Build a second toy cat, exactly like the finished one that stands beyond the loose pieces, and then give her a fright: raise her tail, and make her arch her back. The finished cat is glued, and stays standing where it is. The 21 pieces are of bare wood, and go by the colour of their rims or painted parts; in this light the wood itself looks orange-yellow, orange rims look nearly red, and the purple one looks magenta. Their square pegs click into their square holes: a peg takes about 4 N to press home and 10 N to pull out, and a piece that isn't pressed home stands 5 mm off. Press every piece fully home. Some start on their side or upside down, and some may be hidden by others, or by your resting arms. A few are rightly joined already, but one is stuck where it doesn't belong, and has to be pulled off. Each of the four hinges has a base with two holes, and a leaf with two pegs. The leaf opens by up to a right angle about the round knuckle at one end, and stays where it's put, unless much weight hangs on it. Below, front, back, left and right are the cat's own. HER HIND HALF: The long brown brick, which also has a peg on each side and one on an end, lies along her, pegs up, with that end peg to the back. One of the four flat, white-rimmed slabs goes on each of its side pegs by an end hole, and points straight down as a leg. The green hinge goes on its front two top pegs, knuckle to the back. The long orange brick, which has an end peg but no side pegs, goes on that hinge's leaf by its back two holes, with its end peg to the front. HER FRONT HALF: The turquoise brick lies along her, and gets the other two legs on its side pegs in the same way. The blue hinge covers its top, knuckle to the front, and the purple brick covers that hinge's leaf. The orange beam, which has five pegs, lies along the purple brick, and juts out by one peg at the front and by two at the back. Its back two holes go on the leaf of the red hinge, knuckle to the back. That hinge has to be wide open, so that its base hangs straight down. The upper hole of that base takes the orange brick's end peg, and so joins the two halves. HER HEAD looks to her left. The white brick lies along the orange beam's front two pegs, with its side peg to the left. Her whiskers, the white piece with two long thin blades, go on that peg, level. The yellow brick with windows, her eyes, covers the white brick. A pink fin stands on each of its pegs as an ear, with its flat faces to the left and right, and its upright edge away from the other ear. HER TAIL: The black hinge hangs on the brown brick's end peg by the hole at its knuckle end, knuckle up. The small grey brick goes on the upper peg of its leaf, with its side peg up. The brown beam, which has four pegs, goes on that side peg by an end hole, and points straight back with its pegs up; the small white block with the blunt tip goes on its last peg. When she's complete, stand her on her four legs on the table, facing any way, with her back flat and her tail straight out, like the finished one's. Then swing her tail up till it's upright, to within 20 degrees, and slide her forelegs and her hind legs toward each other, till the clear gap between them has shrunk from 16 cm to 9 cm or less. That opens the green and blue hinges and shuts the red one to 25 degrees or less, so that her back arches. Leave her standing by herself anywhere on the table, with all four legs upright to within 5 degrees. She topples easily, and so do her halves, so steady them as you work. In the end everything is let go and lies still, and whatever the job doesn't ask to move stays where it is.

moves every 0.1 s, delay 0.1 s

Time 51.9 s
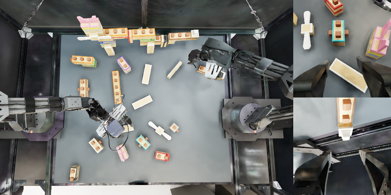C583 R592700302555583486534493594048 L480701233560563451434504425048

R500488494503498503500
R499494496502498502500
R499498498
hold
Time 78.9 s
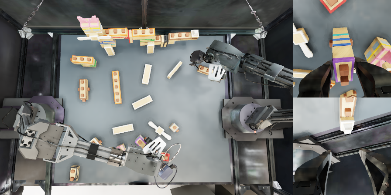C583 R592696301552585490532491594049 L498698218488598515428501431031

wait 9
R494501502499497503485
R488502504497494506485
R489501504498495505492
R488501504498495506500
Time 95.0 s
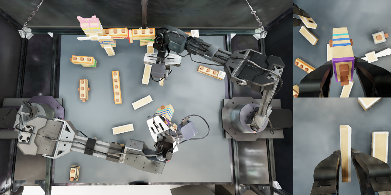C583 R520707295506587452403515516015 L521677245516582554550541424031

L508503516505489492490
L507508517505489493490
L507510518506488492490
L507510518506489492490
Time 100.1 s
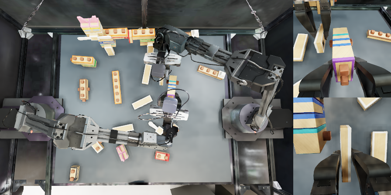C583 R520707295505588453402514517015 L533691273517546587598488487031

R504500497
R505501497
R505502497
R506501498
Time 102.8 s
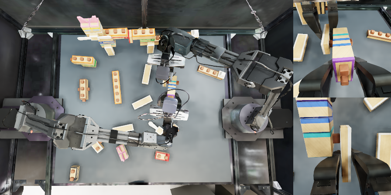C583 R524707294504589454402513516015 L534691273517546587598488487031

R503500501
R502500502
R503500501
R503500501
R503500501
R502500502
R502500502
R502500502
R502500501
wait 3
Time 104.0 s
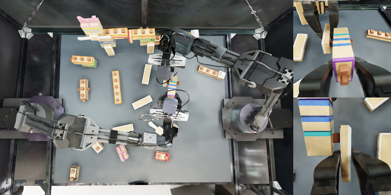C583 R524706294504589454402513516015 L534691273518546587598488487031

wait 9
R501499501
R502499501
R502499501
R503500500
R503500500
R502500500
R502501500
R502500500
R502500500
R502500500
R502501500
R502500500
R502500500
R502501500
R502501500
R502501500
R502500500
R502501500
R500501500
R498502501
R496502501
R495502501
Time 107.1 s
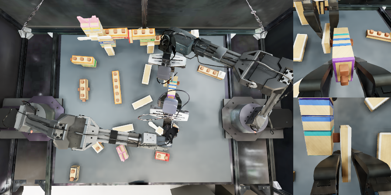C583 R524706294504589454402513516015 L534691273518545587598488486031

R494502500
R493503500
R493504499 L500501498
R493504499 L500502498
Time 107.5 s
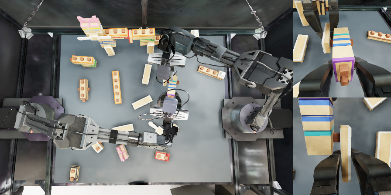C583 R524706295504589455402513516015 L533691273517545588598488487031

R493504498 L501501498
R492505498 L501500497
R491504498 L501498498
R492505498 L501499498
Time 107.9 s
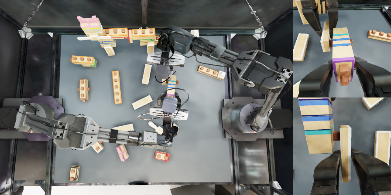C583 R523706295504589455402513516015 L533691274516546587599488488031

R494505497 L502499498
R495505497 L502499498
R495505496 L502498498
R496504496 L502498498
R497504496 L502499498
R498504495 L501499499
R497503496 L500498500
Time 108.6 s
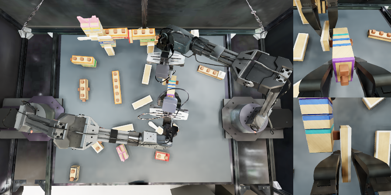C583 R523706295505589455402513516015 L533691273516546587599488488031

R496503496
R495502497
R495502497
R495502497
R495502497
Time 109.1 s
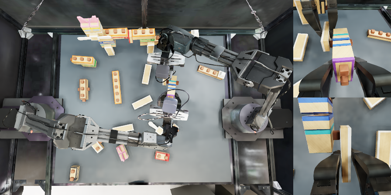C583 R523706295505589454402514516015 L533691273517546587598488487031

R496501496
R498501497
R497501497
R498501498
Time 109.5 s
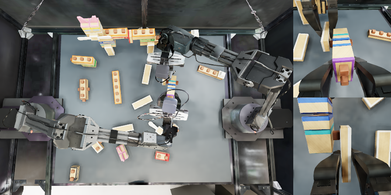C583 R523706295504589454402513516015 L533691273516546587599489487031

R498501498
R499501498
R499501499
hold
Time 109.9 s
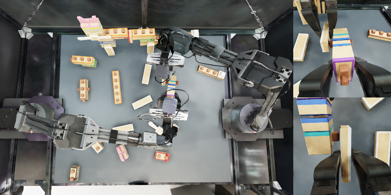C583 R523706295504589454402513516015 L533691273517546587599489487031

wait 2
R499502500499500500490
R498503500498501500490
R498503500497501500490
R497501501
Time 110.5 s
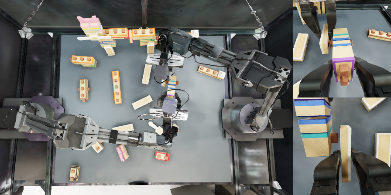C583 R522707294505588453402514516015 L533692273517546587599488487031

R497501502497501501490
R497501502497501501490
R497501502497501501490
R498501502
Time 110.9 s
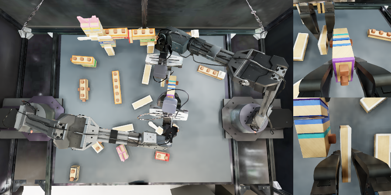C583 R521708293504586450403514517015 L533692273517546587599488487031

R500500502
R502499503
R503498503
R504498503
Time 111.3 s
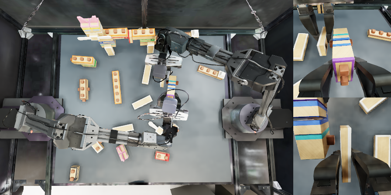C583 R521709293504586449402514517015 L533692273517546587599488487031

R504498503
R504498503
R503497503
R503497502
R503497502
R503497502
R503497502
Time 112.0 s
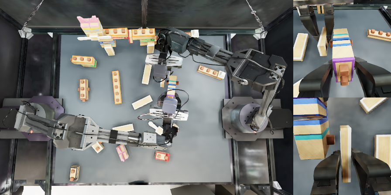C583 R521709293504586449402514517015 L533691273517546587598488487031

R502496503
R501497502
R501498502
hold
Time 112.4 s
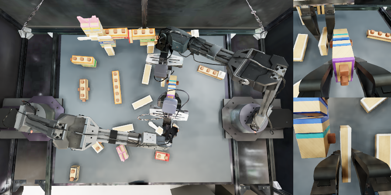C583 R522708293503586449402514517015 L533691273517545587598488487031

hold
L501501498
L501501499
R498500500499500500490 L501502499
R496500500498499500490
R495500500497499501490
R495502501497500500490
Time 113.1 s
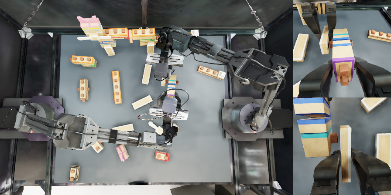C583 R522707294503585448402514516015 L533691273517546587599488488031

R495505501497500500490
R498506500
R500506500
R502505500
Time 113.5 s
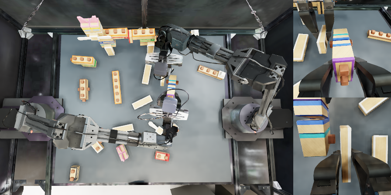C583 R521706293503585447402513515015 L533691273517546587598488487031

R503505500
R503505500
R503506499
R502505500
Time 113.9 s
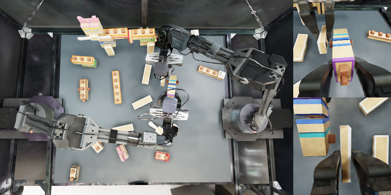C583 R521707293503584446402513515015 L533691273517546587598488487031

R502505500
R501504500 L499502500
R502504500
R501504500
R501503500
R500503499
R500503500
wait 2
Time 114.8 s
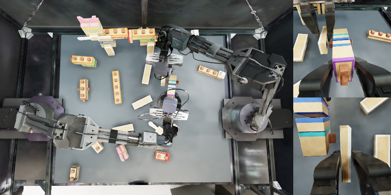C583 R522707293503584446402514516015 L533691273517546587598488487031

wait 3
R502500500
R503499499
R503499499
R503497500
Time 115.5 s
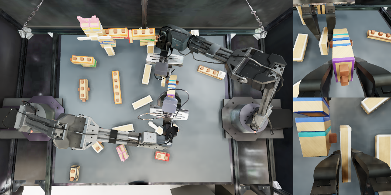C583 R522708293503584445402514516015 L533691273517546587598488487031

R503496500
R503496500
R503495501
R503493501
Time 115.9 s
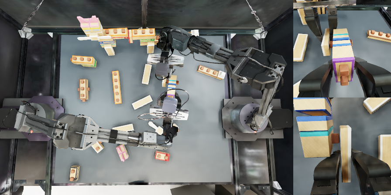C583 R524709293504583445402515516015 L533691273517546587598488487031

R503492501
R502492501
R501492501
R501493502
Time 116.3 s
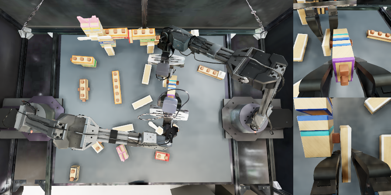C583 R524709293504583445402515516015 L533691273517546587598488487031

R501493502
R501493502
R501494501
R501495501
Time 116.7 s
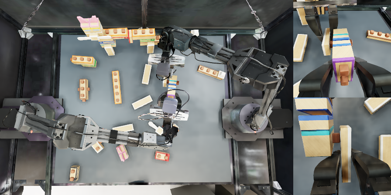C583 R524709293503584445402514516015 L534691273517545587598488487031

R501497501
R501499501 L499502500
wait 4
R500498501
R500497501
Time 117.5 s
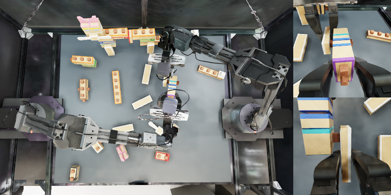C583 R524708293503584445402514516015 L534691273517545587598488487031

R499496502
R499497503 L500499502
R499497503 L500499502
R499496503 L500499502
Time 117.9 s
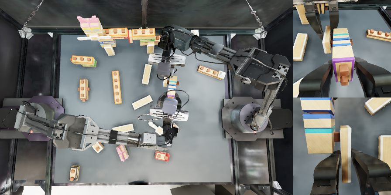C583 R524707293504584445402514515015 L533691272517546587598488487031

R499497503
R500499502
R499499502
R499499502
R499499502
R499499502
R499499502
R499499502
R499499502
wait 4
R502499500502500499490
R505498500505500499490
R507498499504500499490 L497501500
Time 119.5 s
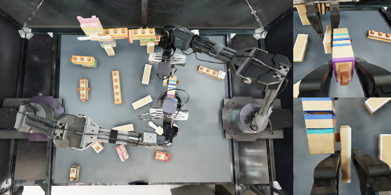C583 R525707294503585447402514516015 L533691274517545587598488487031

R509499496 L495502497
R507501496 L494502497
R507501495 L492502498
R508501496 L490503500
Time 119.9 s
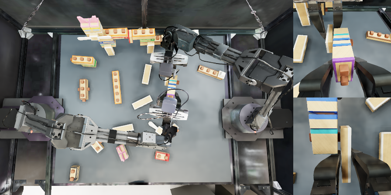C583 R526706294502586450402512517015 L533690273518545587598487486031

R509501496 L489504500
R510502497 L488506501
R510503497498499498490 L489507501
R510504498497499497490 L490507503499497502490
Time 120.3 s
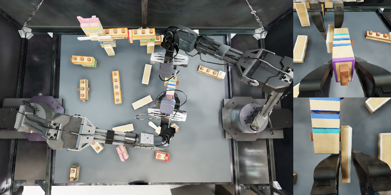C583 R525705293501586450402511518015 L532690273520544587598486484031

R510503500499499497490 L491507504499497502490
R510503500502498497490 L491507504499497502490
R509503500501498497490 L492506503499497502490
R508503500500498497490 L494506503499497502490
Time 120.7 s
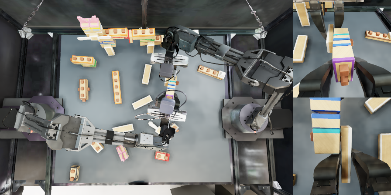C583 R525705293500586450402511518015 L532689272521544587598486484031

R508505500499499497490 L495506503499497502490
R507505500499498497490 L495507503499497502490
R506505500499498497490 L496507503499497502490
R506505500498498497490 L497507503499497502490
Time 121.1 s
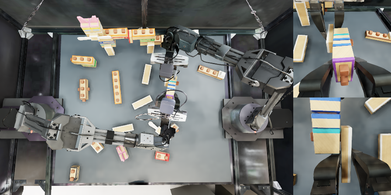C583 R525705293501587450402511518015 L532689272520545587598486484031

R505506501499499497490 L498507503500497502490
R504507501499499497490 L499507503500497502490
R503507501499499497490 L499507502
R501507500498499498490 L500507501
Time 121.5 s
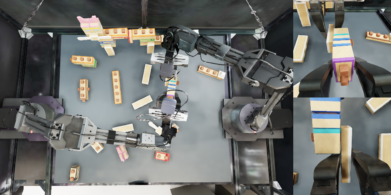C583 R526704293502587450402512517015 L533689273518544588598487486031

R500508499498499498490 L501507500
R500508499498499498490 L502507500
R500507499 L501507499
R500507499 L501505499
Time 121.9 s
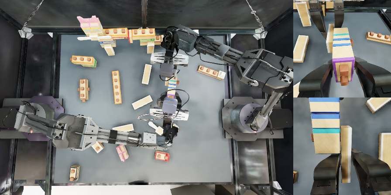C583 R526705294503587450402512516015 L533689273517545588598487488031

R500507498 L500506499
R500508498 L500505498
R500508498 L500505498
R500506499 L500504498
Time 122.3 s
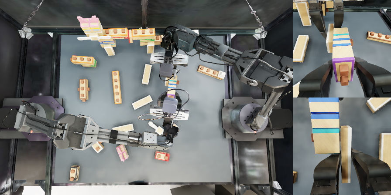C583 R526705294503586450402513516015 L533690273516545588598488488031

R500503499 L501502499
hold
hold
hold
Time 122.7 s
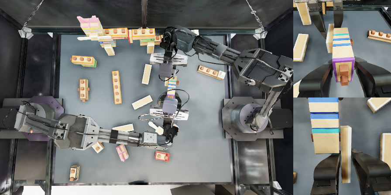C583 R526706294504586449402514515015 L533691273516545588599488488031

hold
R503500499500501499490 L498500499
R506500499501502498490 L496500500
R509499499501503497490 L493501500
R510498498500503497490 L491499501
R508496499 L492498501
R510496500 L490498503
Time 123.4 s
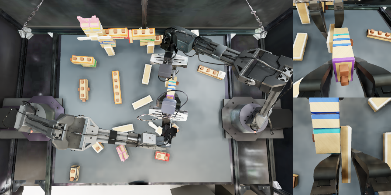C583 R527707293504586448403516518015 L533692272518545587598487486031

R512495501501501498490 L489498504
R513496501 L488499505
R512497502499500498490 L488500506
R512498503498500499490 L489501507499497502490
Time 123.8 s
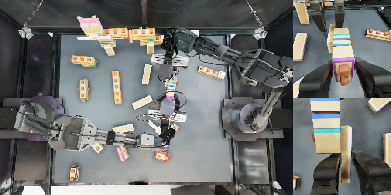C583 R527707292503585448403516520015 L532691272520544587598486484031

R512498503 L490501507499497502490
R512498503 L490502508499497502490
R512498504502499498490 L490503508499497502490
R512497505506498497490 L490503508499496502490
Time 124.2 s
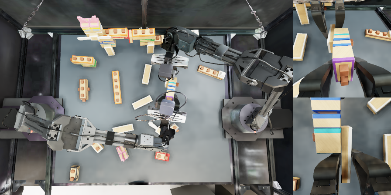C583 R527706292503585447403516520015 L532691271521545587598486484031

R512498505506498497490 L490503508499496502490
R511497505505498498490 L490503508499496502490
R510499504502498498490 L491502508500496502490
R509500504 L493502508499496502490
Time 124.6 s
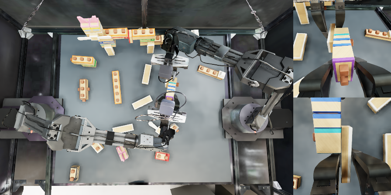C583 R527706292503586450403516520015 L532691271521545587598486484031

R507499504501498499490 L494502507499496502490
R507500505 L495502507499496502490
R505501505500498500490 L495502508500496502490
R504501505 L496502508500496502490
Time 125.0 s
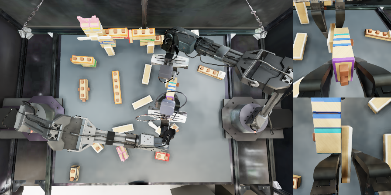C583 R527706292504586449403516520015 L532691271520545587598486484031

R503501505 L497502506500497502490
R502501504500498500490 L498502506500498502490
R501501504 L499502505
R501501504 L500501505
